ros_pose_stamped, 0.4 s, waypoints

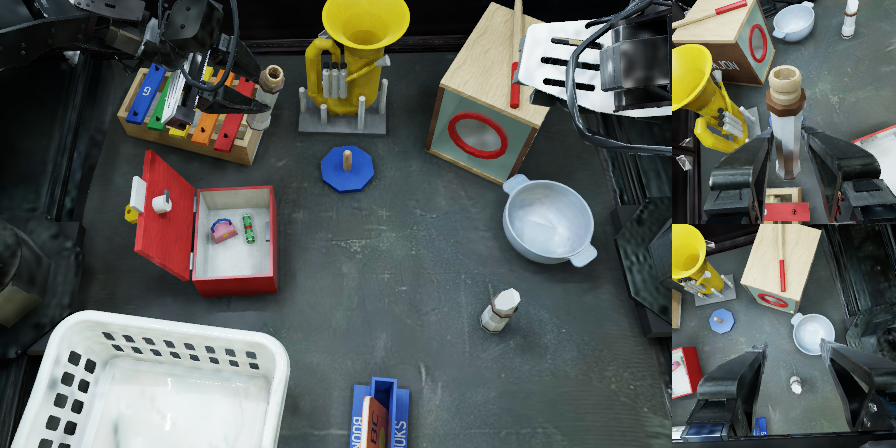R 48 -203 348, 58 -9 -81, -20 -98 -3, 49. L 169 101 202, -7 -84 -54, -95 21 -21, 24. Camera -296 21 770, 45 -1 -89, -2 -100 -1
right_pose: {position: {x: 0.0476, y: -0.2033, z: 0.3485}, orientation: {x: 0.946, y: -0.100, z: 0.308, w: 0.016}}
right_gripper: {position: 0.0492}
left_pose: {position: {x: 0.1693, y: 0.1013, z: 0.2017}, orientation: {x: 0.509, y: -0.716, z: 0.365, w: 0.309}}
left_gripper: {position: 0.0240}

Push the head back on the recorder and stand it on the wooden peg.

right_pose: {position: {x: -0.0418, y: -0.1528, z: 0.2190}, orientation: {x: 0.915, y: -0.063, z: 0.397, w: 0.034}}
right_gripper: {position: 0.0496}
left_pose: {position: {x: 0.1694, y: 0.1013, z: 0.2016}, orientation: {x: 0.509, y: -0.715, z: 0.365, w: 0.309}}
left_gripper: {position: 0.0000}
